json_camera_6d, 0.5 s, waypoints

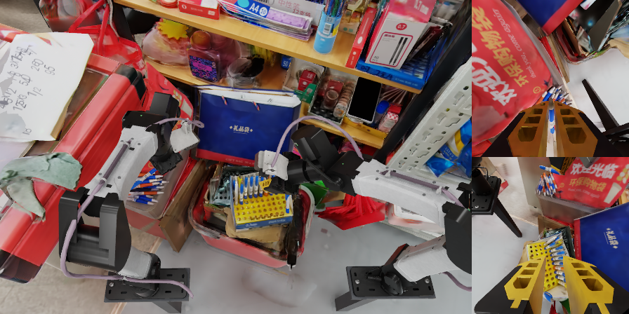R 72 53 903, -72 18 67, 8 -94 34, 24. L -189 10 941, -8 28 96, 61 77 -18, 5. Camera 959, 0 -49 -87
{"right": {"position": [0.072, 0.053, 0.903], "rotation": [-0.684, -0.300, -0.665, 0.083, -0.938, 0.338], "gripper": 0.024}, "left": {"position": [-0.189, 0.010, 0.941], "rotation": [0.790, -0.566, 0.237, 0.608, 0.775, -0.176], "gripper": 0.005}}

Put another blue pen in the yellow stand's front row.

{"right": {"position": [0.024, 0.043, 0.853], "rotation": [-0.111, -0.507, -0.855, 0.414, -0.806, 0.424], "gripper": 0.024}, "left": {"position": [-0.148, 0.005, 0.926], "rotation": [-0.237, -0.810, 0.536, 0.954, -0.299, -0.031], "gripper": 0.002}}
